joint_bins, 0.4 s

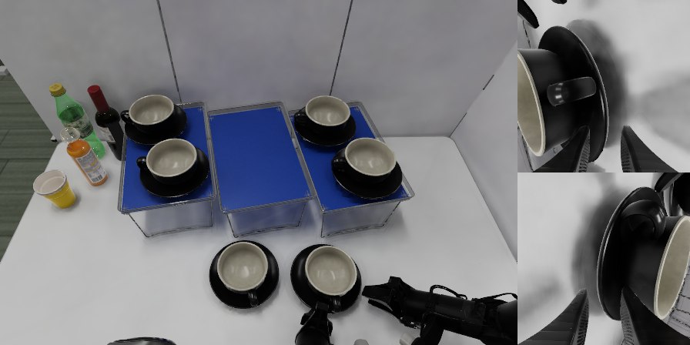R joints -25 101 -12 -89 -52 -84, 212 -219 50, 39 69 -61, 32 52 79, 23. L joints -88 124 -65 79 48 -43, 171 -103 45, 71 -24 -66, -62 21 -75, 23. Camera 1 8 732, 61 0 -79, 0 -100 0

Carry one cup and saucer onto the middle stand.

129 131 127 128 128 124 56 128 128 128 128 128 128 55
